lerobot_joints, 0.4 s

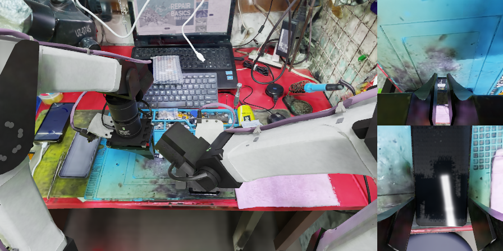R joints 53 89 40 -19 32 51, 225 -40 19, 62 -6 -78, -7 -100 2, 75. L joints -18 102 65 -53 0 -103, 288 100 39, 0 0 -100, 100 -9 0, 13. Camera -80 2 558, 67 -1 -75, -1 -100 0
{"right_j1.pos": 53.3, "right_j2.pos": 88.6, "right_j3.pos": 39.7, "right_j4.pos": -19.1, "right_j5.pos": 32.1, "right_j6.pos": 50.7, "right_grip.pos": 86, "left_j1.pos": -18.4, "left_j2.pos": 101.9, "left_j3.pos": 64.7, "left_j4.pos": -52.7, "left_j5.pos": -0.3, "left_j6.pos": -103.2, "left_grip.pos": 15}

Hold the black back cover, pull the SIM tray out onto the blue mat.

{"right_j1.pos": 53.3, "right_j2.pos": 88.6, "right_j3.pos": 39.7, "right_j4.pos": -19.1, "right_j5.pos": 32.0, "right_j6.pos": 50.7, "right_grip.pos": 39, "left_j1.pos": -8.0, "left_j2.pos": 95.3, "left_j3.pos": 55.6, "left_j4.pos": -51.2, "left_j5.pos": -0.3, "left_j6.pos": -86.2, "left_grip.pos": 0}
